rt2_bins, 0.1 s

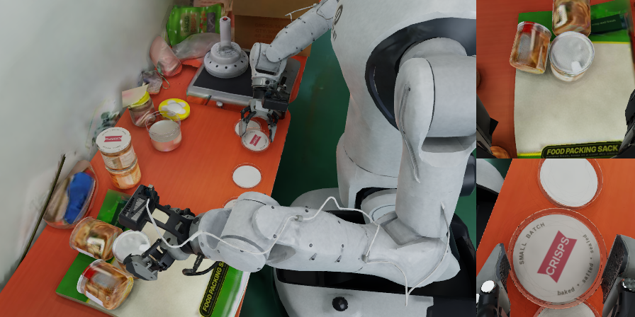R 276 -101 56, 6 80 -60, 97 10 24, 86. L 454 352 233, 79 -20 -58, -24 -97 0, 120. Camera 250 700 892, 7 -65 -76, -99 -10 0

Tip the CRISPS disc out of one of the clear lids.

0 138 132 130 125 120 122 87 128 128 128 128 128 128 0
